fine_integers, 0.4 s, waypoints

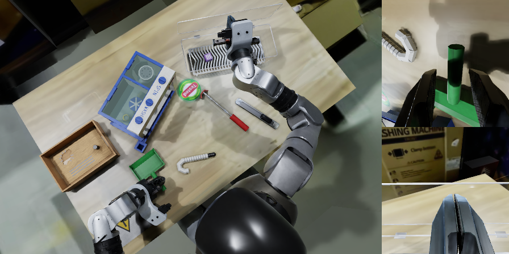R 329 -382 164, 77 -62 -15, -63 -78 1, 0. L 195 75 25, -11 -50 -86, 19 84 -51, 31. Camera 149 -13 835, 10 -12 -99, -76 -65 0
32916,-38209,16419,19837,-6891,16949,0,19511,7504,2451,-3329,-29612,8106,3068

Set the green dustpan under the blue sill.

34024,-39595,16354,19639,-7029,16979,0,19514,7512,2446,-3305,-29613,8085,3240
